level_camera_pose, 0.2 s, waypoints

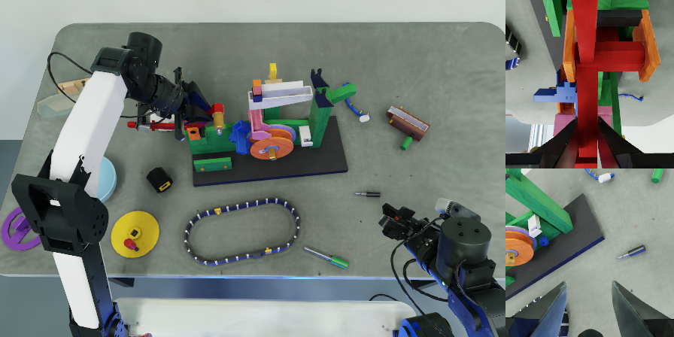R 259 669 222, -20 60 77, 82 54 -20, 35. L -98 660 435, 69 72 6, -10 1 100, 14. Camera 851, -1 90 43, 100 1 0
R565667306480560577582554480035 L475665359569572506490501600014

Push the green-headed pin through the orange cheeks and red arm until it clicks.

R562672303479570568564563455035 L475665359569572506490500600000
